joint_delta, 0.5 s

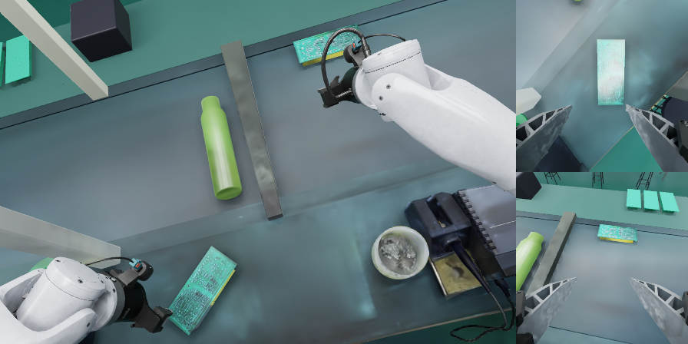R joints -38 -41 35 -94 105 51 -49, 564 -208 182, 58 7 -81, 14 -99 1, 82. L joints -68 -33 99 -134 -91 40 -2, 248 270 135, 6 -7 -100, -74 -68 0, 81. Camera 141 -47 857, 39 8 -92, -21 -96 -17

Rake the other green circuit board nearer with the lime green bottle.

L363439669515589430373501
